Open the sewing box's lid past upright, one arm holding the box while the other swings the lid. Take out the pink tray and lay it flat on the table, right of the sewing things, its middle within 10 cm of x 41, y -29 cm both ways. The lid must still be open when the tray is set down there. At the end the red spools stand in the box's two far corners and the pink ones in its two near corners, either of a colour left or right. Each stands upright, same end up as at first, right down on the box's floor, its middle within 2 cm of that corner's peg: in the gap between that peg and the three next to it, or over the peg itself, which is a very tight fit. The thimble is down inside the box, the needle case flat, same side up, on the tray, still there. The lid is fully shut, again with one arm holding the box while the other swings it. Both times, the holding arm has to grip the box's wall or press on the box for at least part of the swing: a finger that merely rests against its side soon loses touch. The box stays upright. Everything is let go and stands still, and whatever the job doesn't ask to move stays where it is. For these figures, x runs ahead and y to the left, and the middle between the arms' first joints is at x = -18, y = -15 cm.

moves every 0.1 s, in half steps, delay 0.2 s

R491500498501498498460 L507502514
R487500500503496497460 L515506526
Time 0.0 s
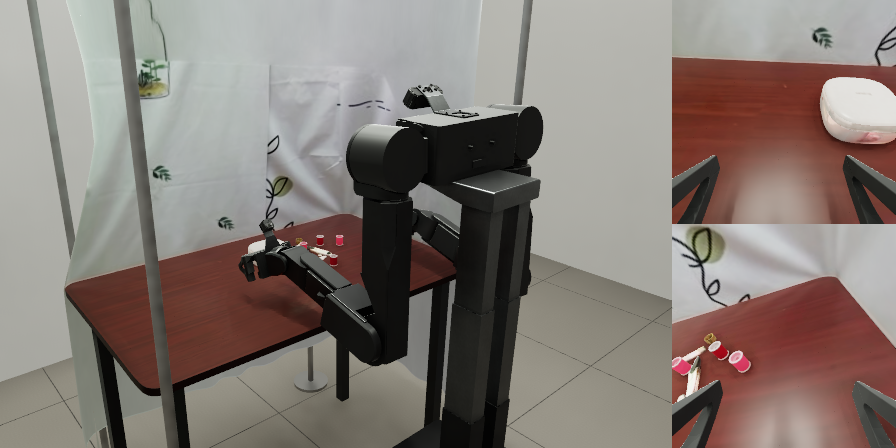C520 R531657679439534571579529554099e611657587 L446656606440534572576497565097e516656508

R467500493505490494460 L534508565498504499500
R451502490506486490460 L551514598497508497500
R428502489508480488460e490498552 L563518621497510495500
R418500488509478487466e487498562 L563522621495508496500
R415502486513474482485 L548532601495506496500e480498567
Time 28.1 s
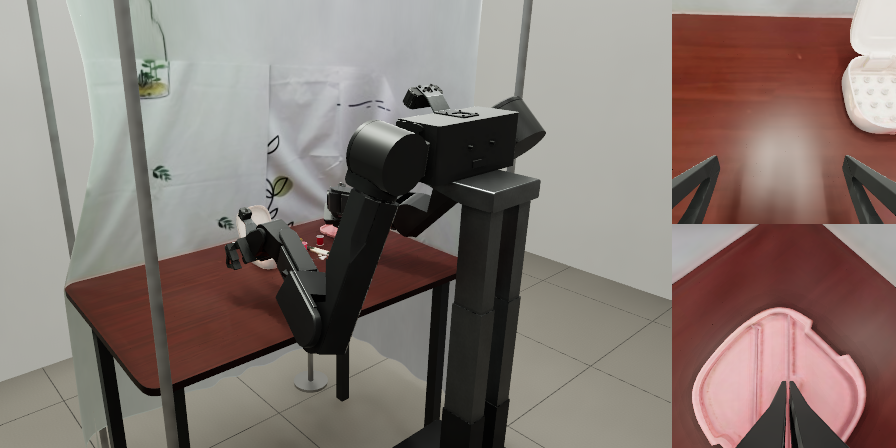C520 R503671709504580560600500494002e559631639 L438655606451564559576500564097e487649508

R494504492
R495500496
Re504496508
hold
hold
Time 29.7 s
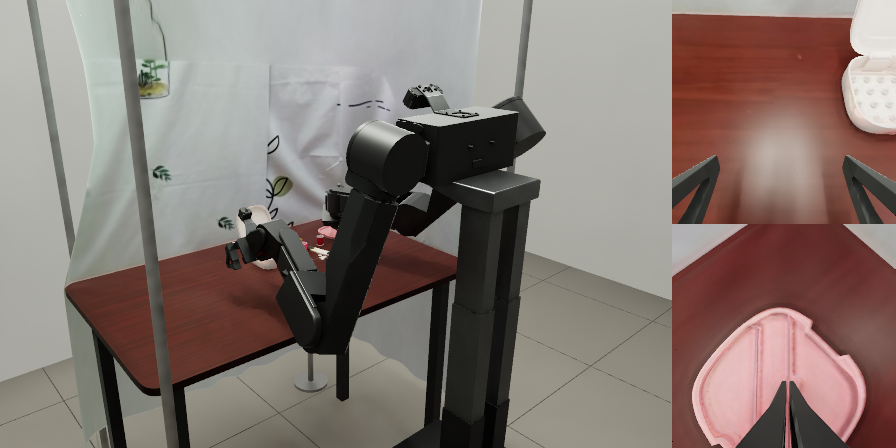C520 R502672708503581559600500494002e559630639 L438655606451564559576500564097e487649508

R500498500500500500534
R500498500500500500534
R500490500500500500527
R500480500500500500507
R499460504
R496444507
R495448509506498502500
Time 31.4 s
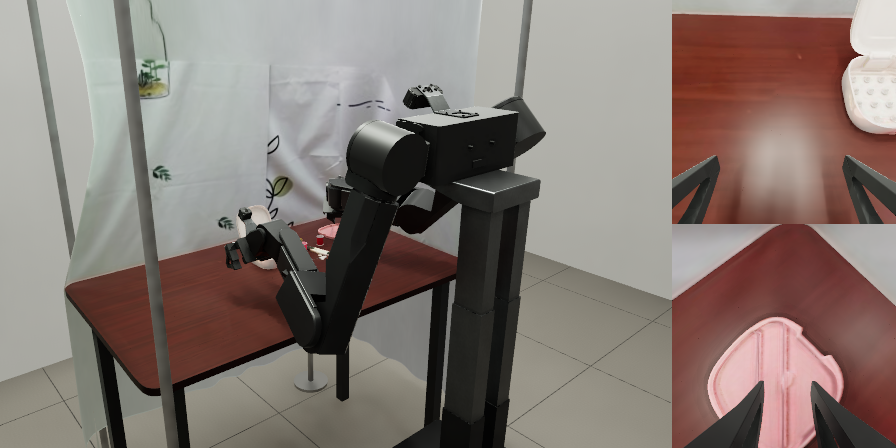C520 R502665708504581558600500494035e561628643 L438655606451564559576500564097e487649508

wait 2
R497500500500498500500e498500499
R484500497500490500500e500502497
R470502493498480499500e498504496
R456506487497470500500e499506492
R444508476496462502500e498510487
R433510462494456500500e496512483
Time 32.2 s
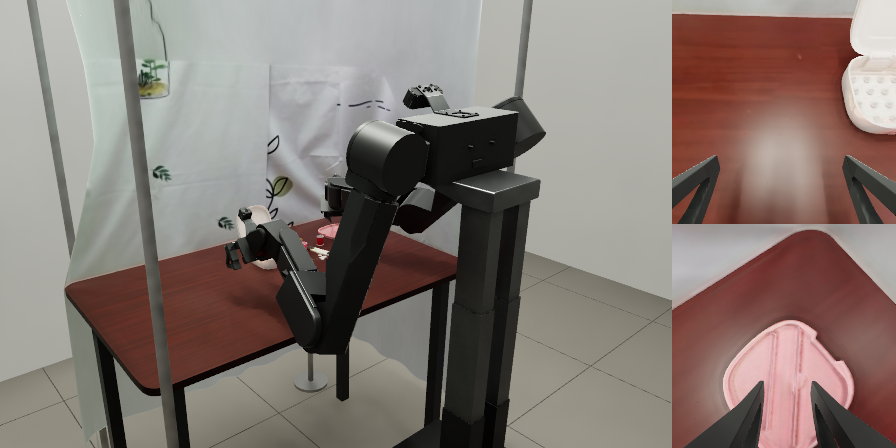C520 R498664708498581559600499505035e561628643 L438655606451564559576500564097e487649508

R431516452492454501500e495516478
R433520446493452499500e498518477
R440516444493452499500e500518479
R445514441494452500500e501516480
R451512440494456500500e501516480
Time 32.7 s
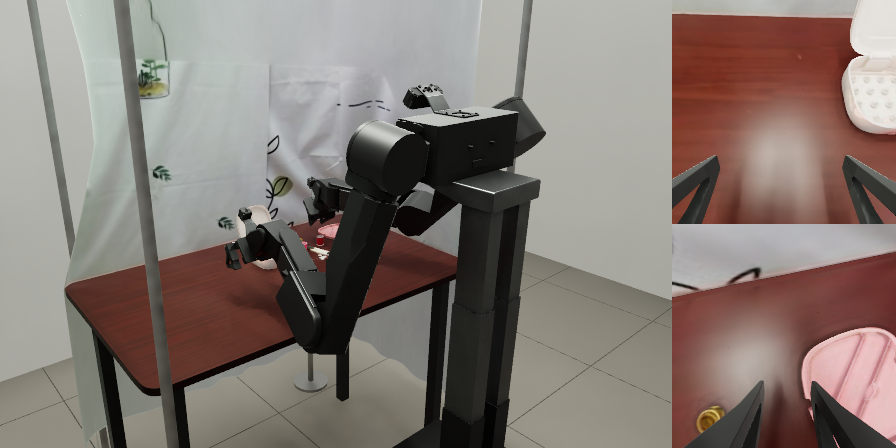C520 R480664699475582551589498547035e560630640 L438655606451564559576500564097e487649508

R460512442494462500500e500514482
R469510450496470502500e499512483
R478510461496478502500e500512484
R489512473497486500500e502510488
R497510485497496500500e501508490
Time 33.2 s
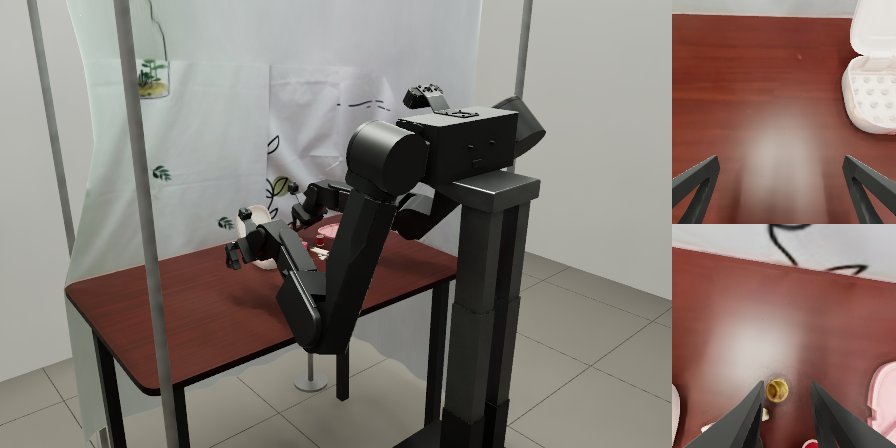C520 R469664687460583538566498575035e560632638 L438655606451564559576500564097e487649508

R502510491
R502510491
R502510491
R502510491
R502510491
R502508491
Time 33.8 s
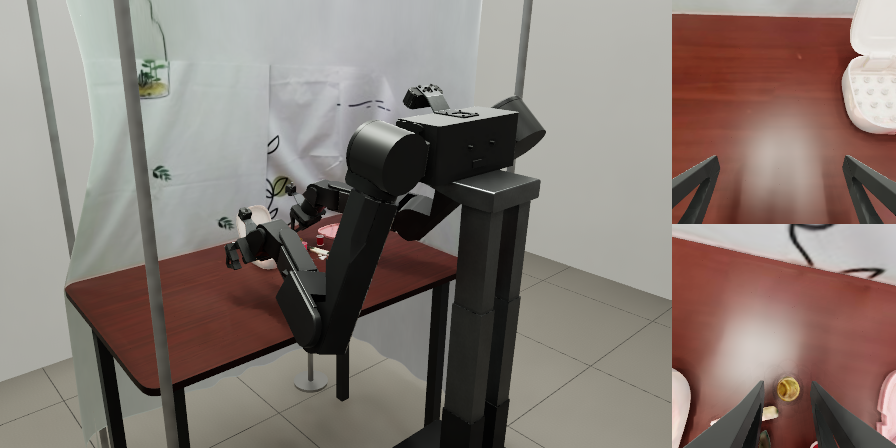C520 R468665686458583536564498577035e560632637 L438655606451564559576500564097e487649508

R501504496
hold
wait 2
R499512504e499498502
R501540508e498500499
R504554508e498500499
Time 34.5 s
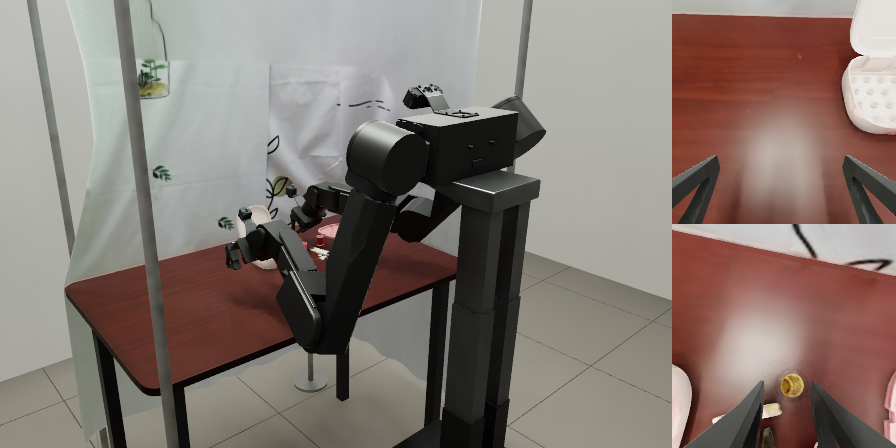C520 R468666685458583536564499577035e560633636 L438655606451564559576500564097e487649508

R510546503495500493500e497498500
R507522501
R503506503
R502506501
R503506503
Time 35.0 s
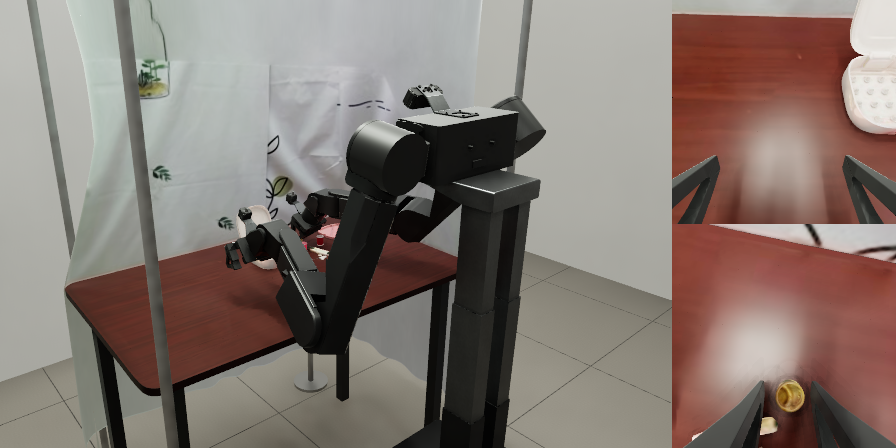C520 R468672686457583535563499578035e560633636 L438655606451564559576500564097e487649508

R502506501
hold
hold
hold
hold
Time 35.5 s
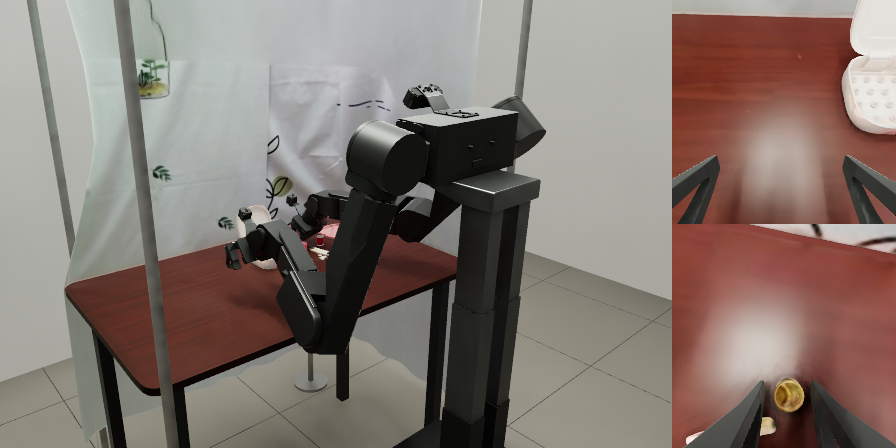C520 R469673685459584535563499578035e560633636 L438655606451564559576500564097e487649508

hold
R499498502500500500474
R499496502500500500474
R499496502499500502485
R499498502500500503489
R500498500500500500489
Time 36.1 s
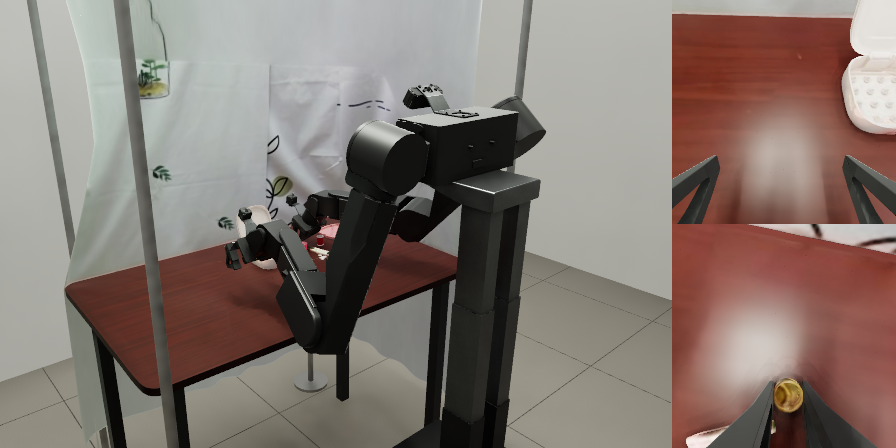C520 R469673686459584534563499578021e559633636 L438655606451564559576500564097e487649508

R501500498500500500489
R500484500
R500470500
R495442493502496501490
R492420488503490503490
R474434457505464507490e517494523
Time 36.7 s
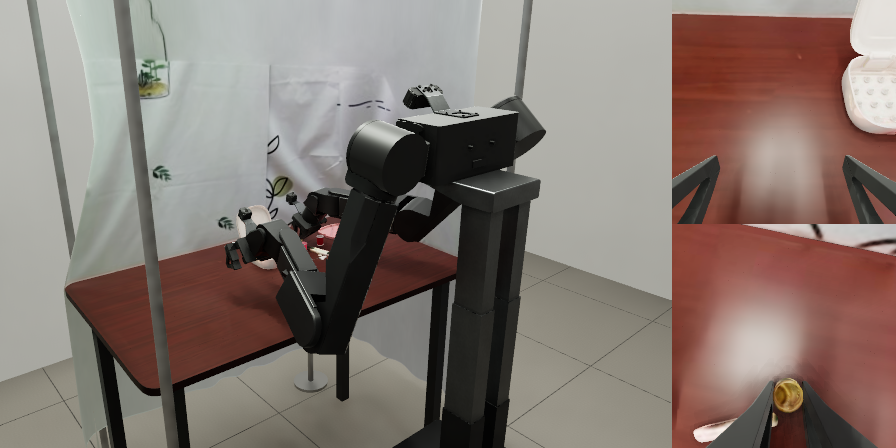C520 R469671685460585533563500578021e560633636 L438655606451564559576500564097e487649508

R460460424505440507490e522492527
R463490408508440499490
R458502401504450498490
R447500395500460500490
R442500398500470500490
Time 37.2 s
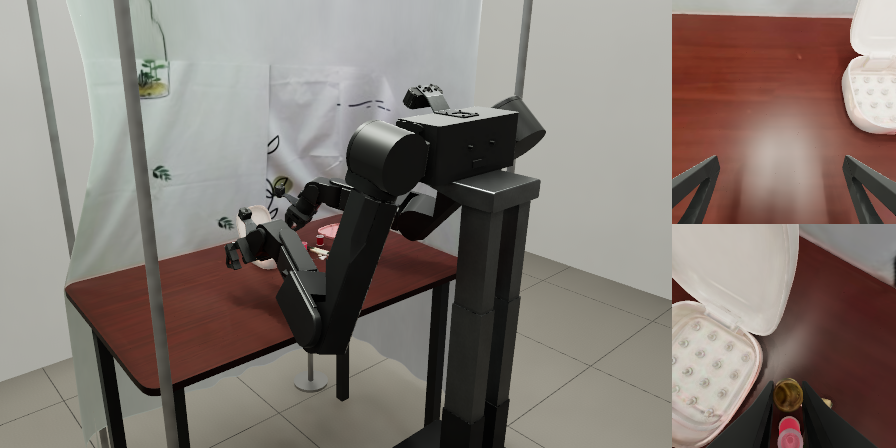C520 R461661669448584516530500595021e560631639 L438655606451564559576500564097e487649508

R451512422500478500490
R470532449501486498490e480484502
R494544482501494496490e495488512
R509544502504498493490
R512530513
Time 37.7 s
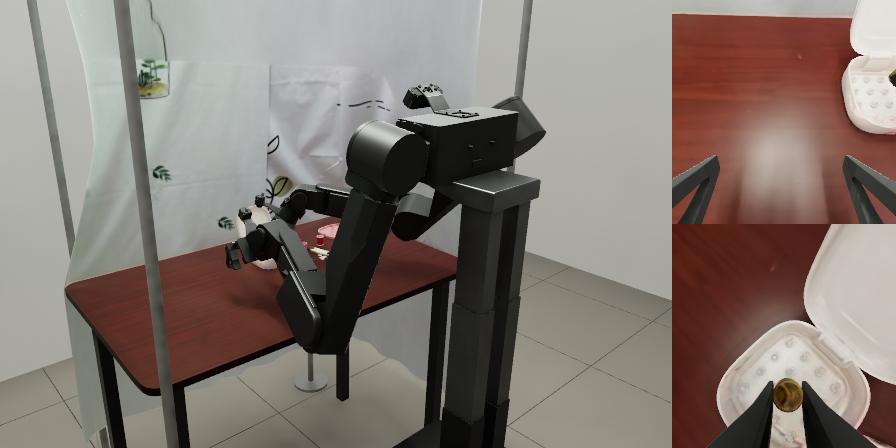C520 R449662648444583504509501600021e554630635 L438655606451564559576500564097e487649508

R509520511
R508514506
R508512506e505494512
R508510506e505494512
R508508509
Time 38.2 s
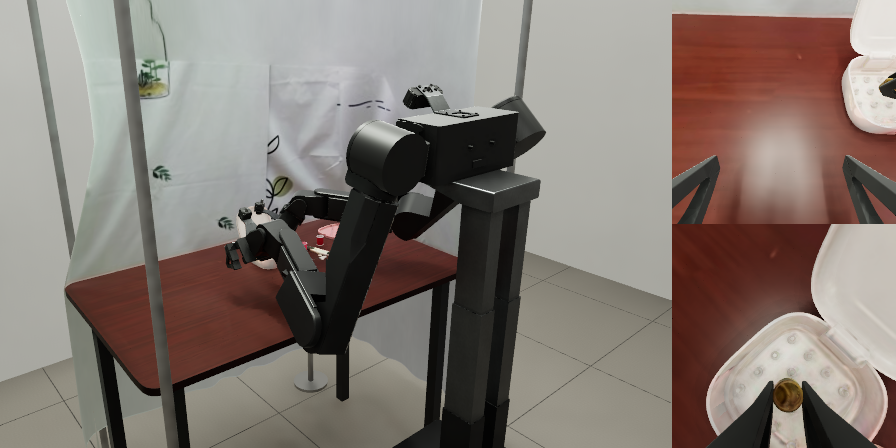C520 R449666648445583504509501600021e554629636 L438655606451564559576500564097e487649508

R508506509
R506508508
R506506508
R505504504
hold
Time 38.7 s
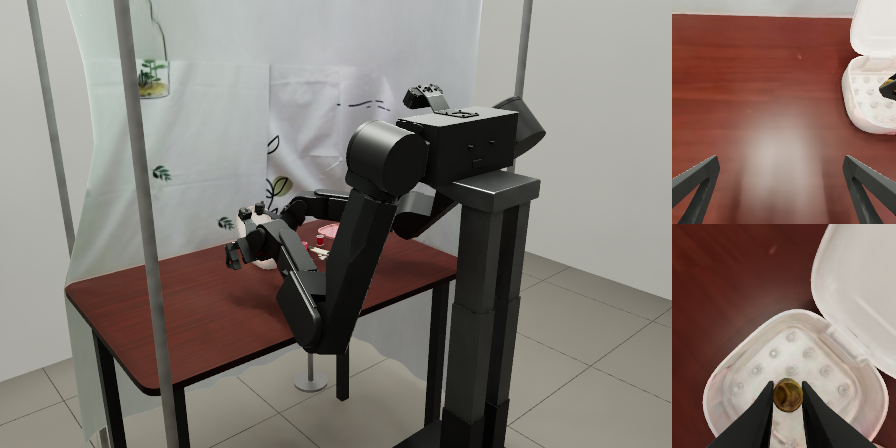C520 R450667649446584505509500600021e554628637 L438655606451564559576500564097e487649508

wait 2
R499502502
R499506502
R499510502
R500516500
R501514498
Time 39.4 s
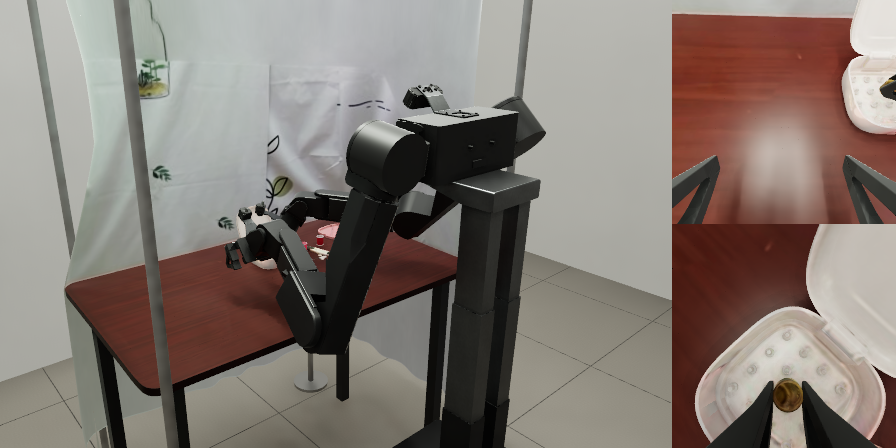C520 R450668650446584505509500600021e554628638 L438655606451564559576500564097e487649508

R501512496e499490510
R498506496e499490510
R503506503
R503504505
R502504504
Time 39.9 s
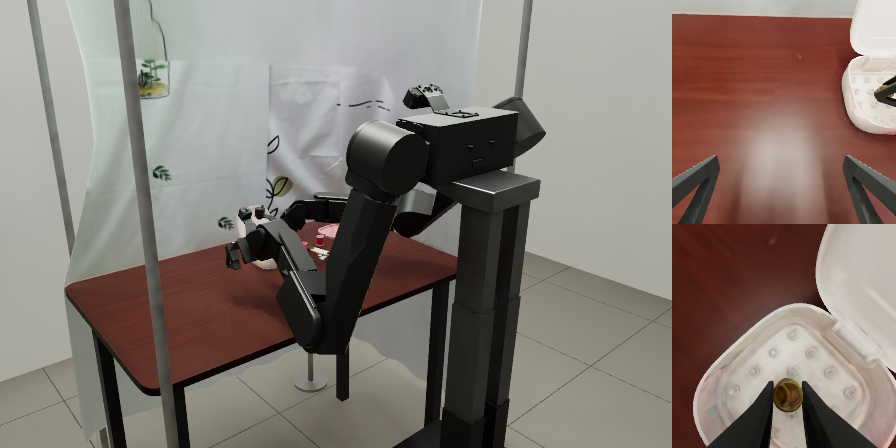C520 R450670649446584504508500600021e554627639 L438655606451564559576500564097e487649508

R502502504
R502504504
R502502504
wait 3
R502500501500500500516
R500500500500500500516
R500486500500500500513
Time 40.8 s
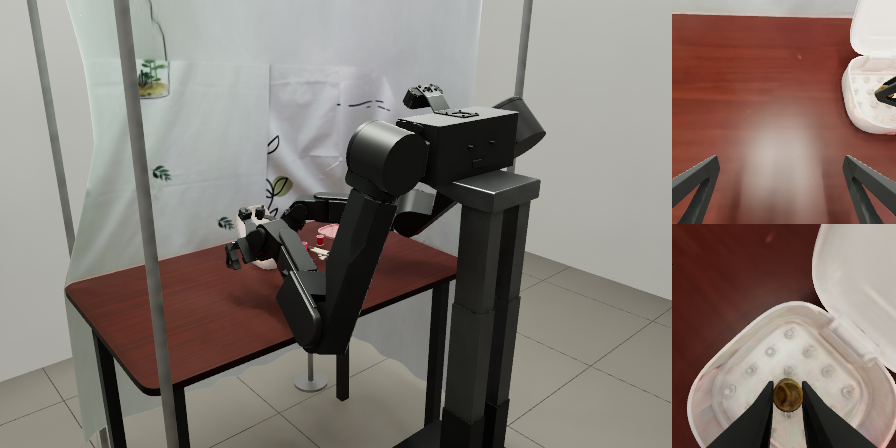C520 R450670649446584505509500600022e554627639 L438655606451564559576500564097e487649508

R498472499
R496442499
R491416498500498506500e502482523
R486418498499498510500e501478524
R489438501503498505500
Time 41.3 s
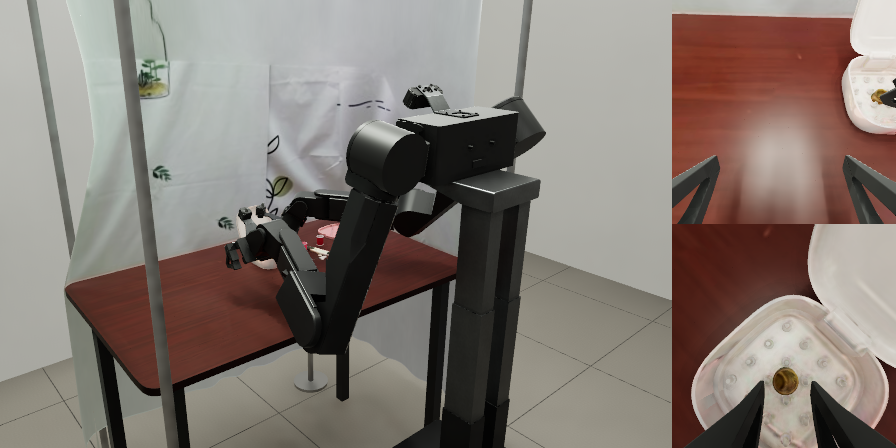C520 R452669649449586505509499600035e554627639 L438655606451564559576500564097e487649508

R496474489
R496490483
R496496483
R494496485
R494496485
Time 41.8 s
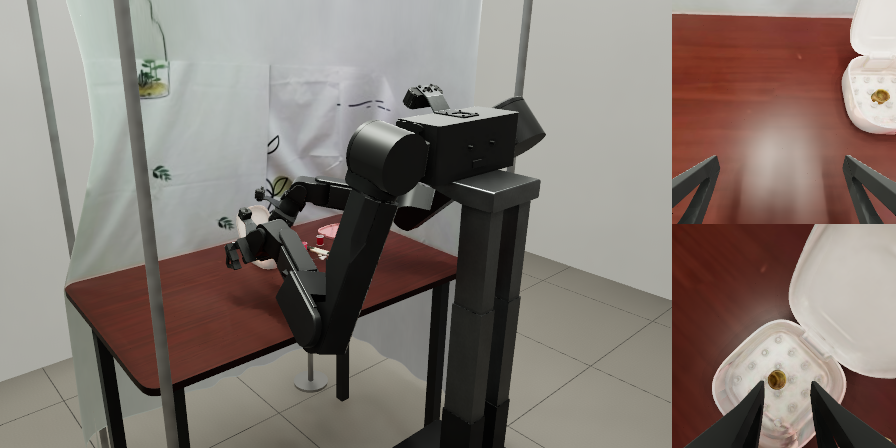C520 R450657652447584506510499599035e554623643 L438655606451564559576500564097e487649508

R498496487
R499498492
R500500494
R501504496
R501504498
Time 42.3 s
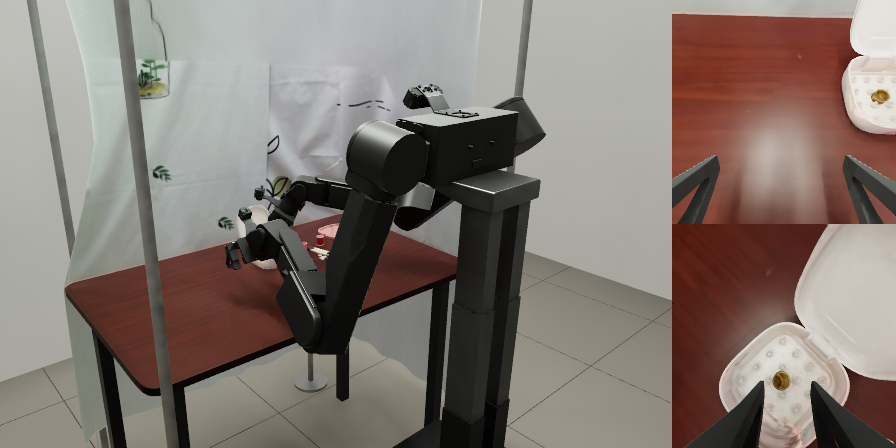C520 R450656651446584506509499600035e554623643 L438655606451564559576500564097e487649508

R501504498
hold
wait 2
R505504497e505508497
R518512489502504501500e519526487
R537518481502510504500e536552470
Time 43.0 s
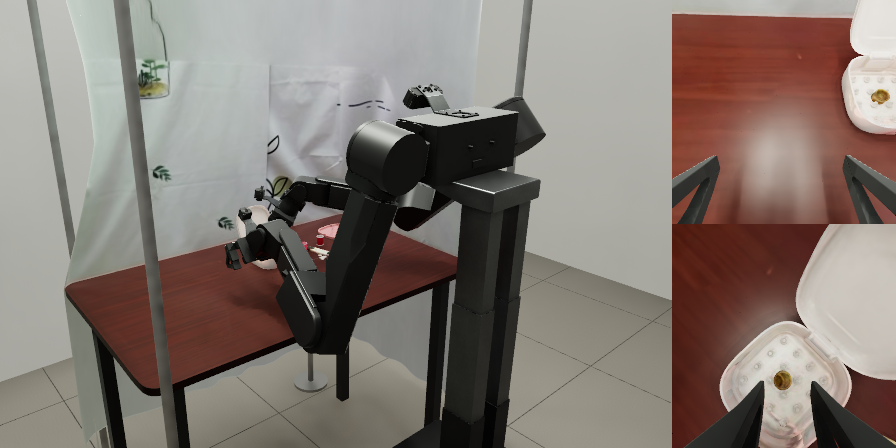C520 R450657650446584505509500600035e555625642 L438655606451564559576500564097e487649508

R556522474502516504500e554574454
R576516481500526506500e572584443
R593506487501530508500e582584434
R606494490501534511500e592580426
R618488497501538511500e593570421
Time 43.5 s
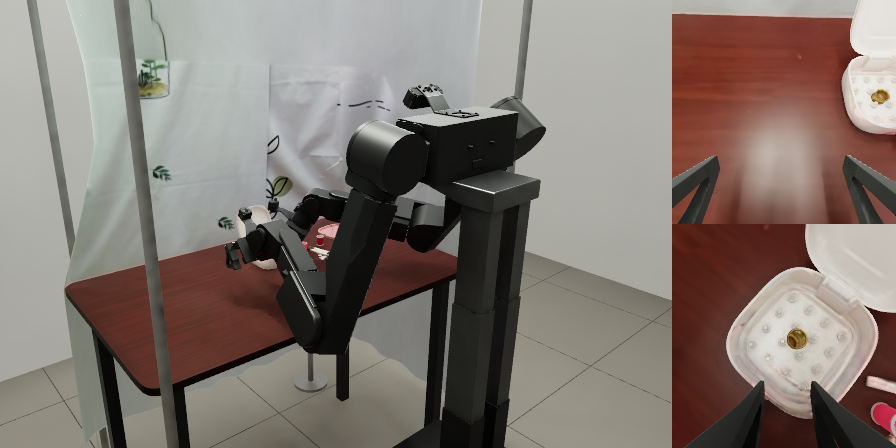C520 R463664644448584513523498597035e565638632 L438655606451564559576500564097e487649508

R618480503502538510500e587556425
R610476509504536508500e577542434
R587474511504530508500e560528448
R558478512502518507500e539516470
R528484513502510504500e518506489
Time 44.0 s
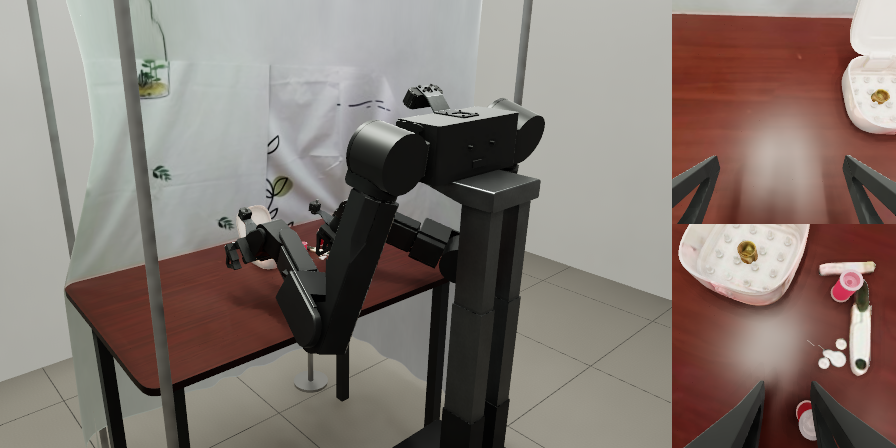C520 R490664642451582529551500586035e584653615 L438655606451564559576500564097e487649508

R511488518504506501500
R506492518
R504492514
R504494514
R504492514
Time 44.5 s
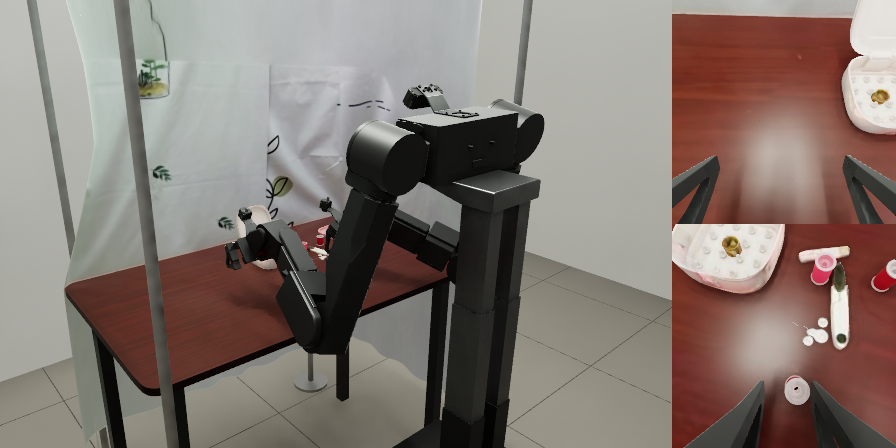C520 R495663641451582531555501583035e589654611 L438655606451564559576500564097e487649508

R502494513
R502496510
R502498507
R500498503
hold
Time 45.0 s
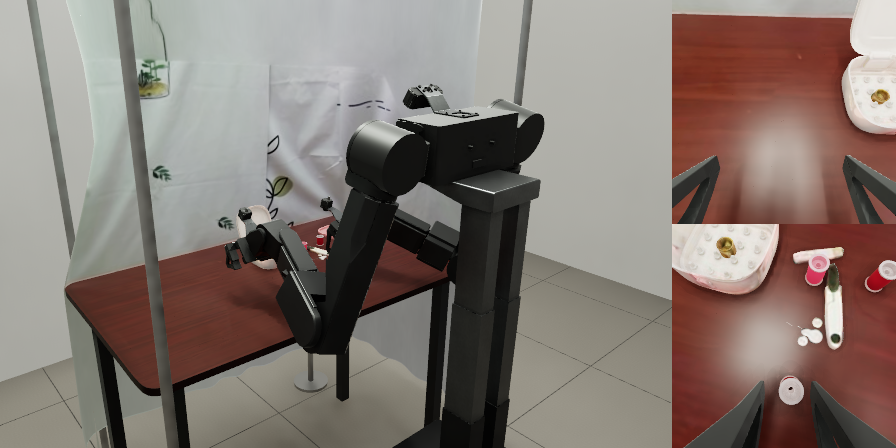C520 R495662643452581532556500583035e589654611 L438655606451564559576500564097e487649508

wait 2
R500512503e504502495
R502538504e511506483
R506554500e515508479
R511554491494500495500e514506480
R507536485494498495500
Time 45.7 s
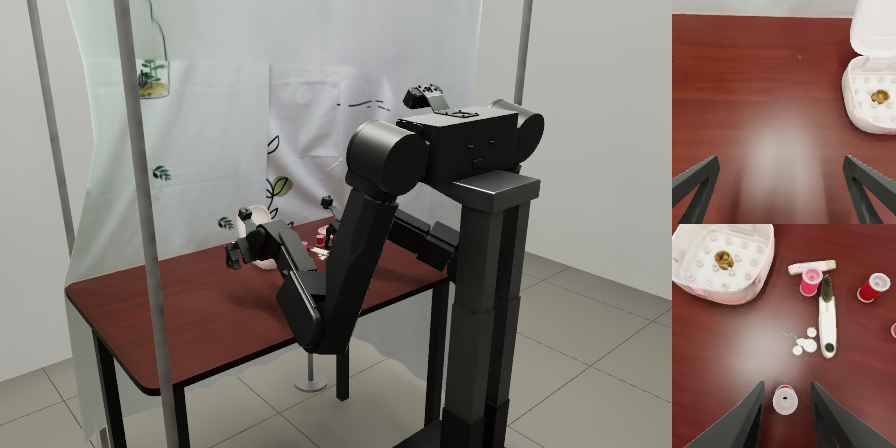C520 R495663645449579535557500582035e589654611 L438655606451564559576500564097e487649508

R502516491
R501514493
R501514493
R501514493
R501512493
R501508493
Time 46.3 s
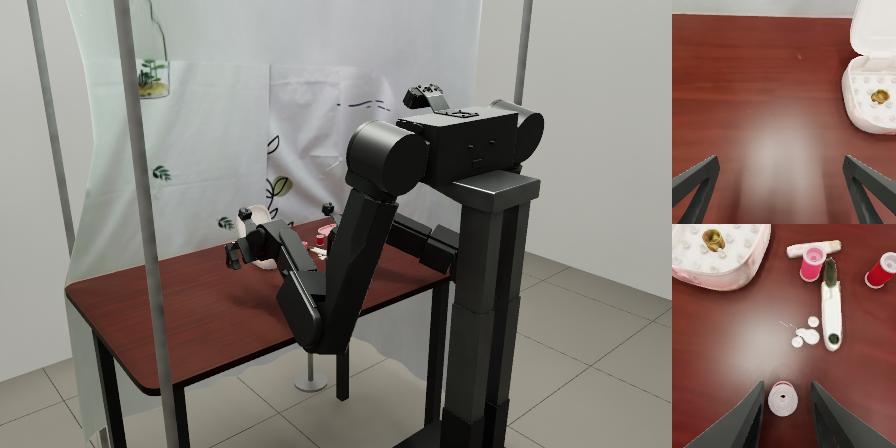C520 R496667644451580534556500583035e591655609 L438655606451564559576500564097e487649508

R501506496
R501504496
hold
hold
hold
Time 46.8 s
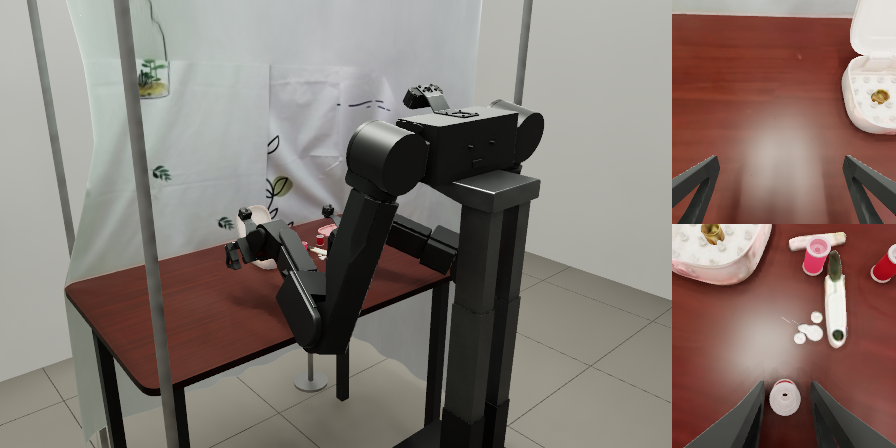C520 R496668644451581533556500583035e591655609 L438655606451564559576500564097e487649508

hold
R500500500500500500474
R500500500500500500474
R500500500500500500485
R500500500500500500490
R500500500500500500490
R500500500500500500490
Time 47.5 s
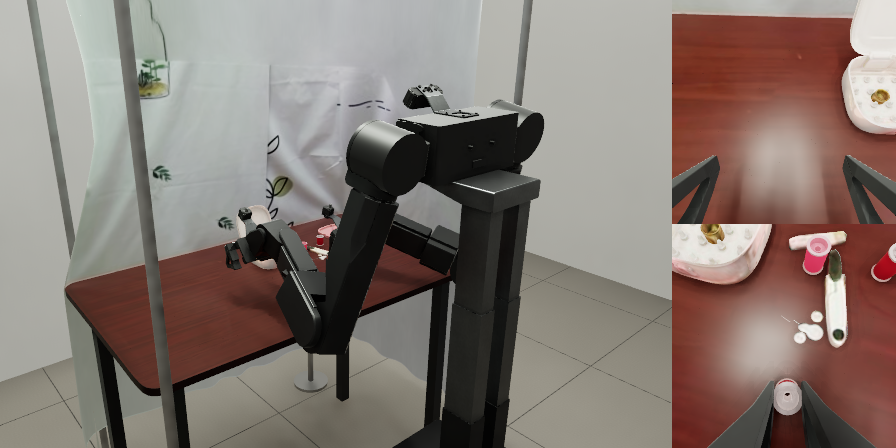C520 R496668644451581533556500583020e591655609 L438655606451564559576500564097e487649508

R500482500
R500466500
R474438506502494501490
R449412514505488504490
R386420524505476510490e413456587
R347454523504464508490e396440598
R340498525507460495490
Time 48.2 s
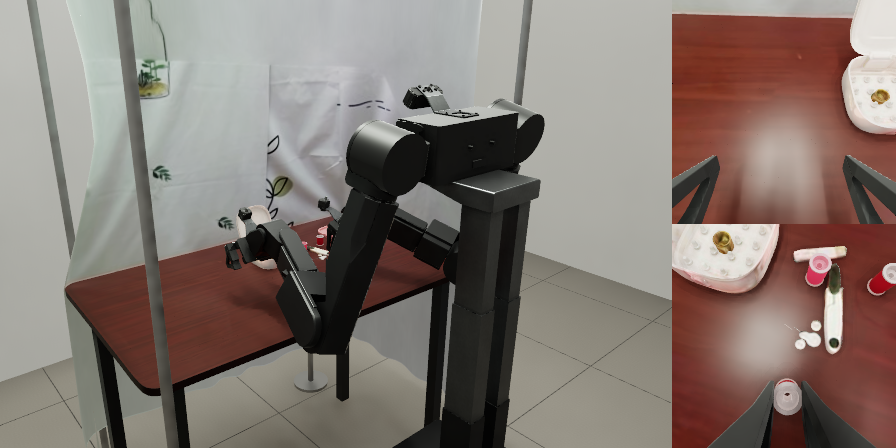C520 R491660645451582529552501586020e585652614 L438655606451564559576500564097e487649508

R346512524502462494490
R352512516500464494490
R366508522501468493490e389390566
R402522519501478493490e413402550
R436538519505484491490
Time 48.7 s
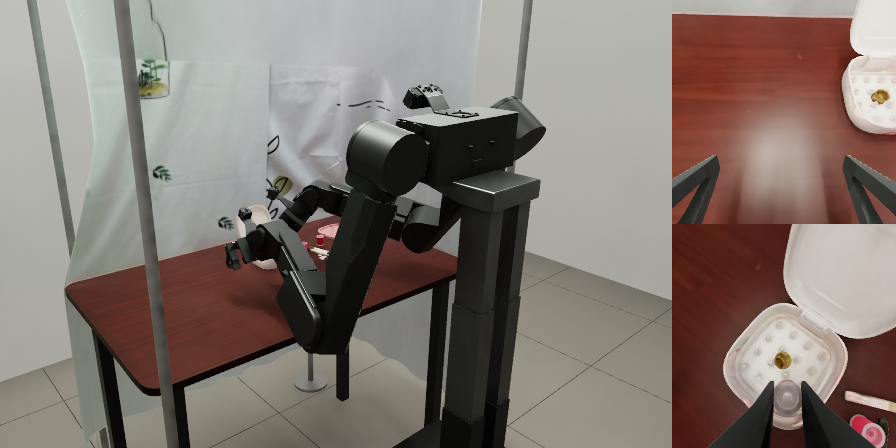C520 R453656649440579511520502598020e560636632 L438655606451564559576500564097e487649508

R475550505499492492490
R494552498499498492490
R498526496
R497510495
R495502493e497486510
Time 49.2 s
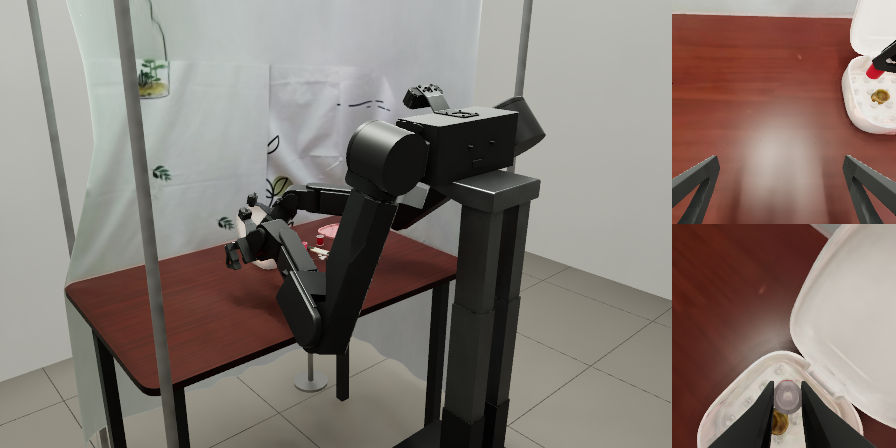C520 R442663653441581506511501599020e548622638 L438655606451564559576500564097e487649508

R495504493e497484513
R499502502507498498490
R500492516
R500490513
R498490509
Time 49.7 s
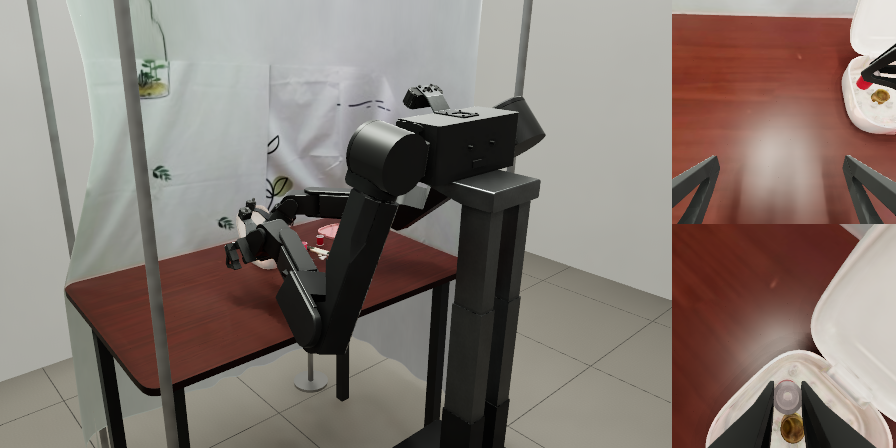C520 R442665649442581504510502599020e547622638 L438655606451564559576500564097e487649508

R498488509
R496490507
R498494506
hold
hold
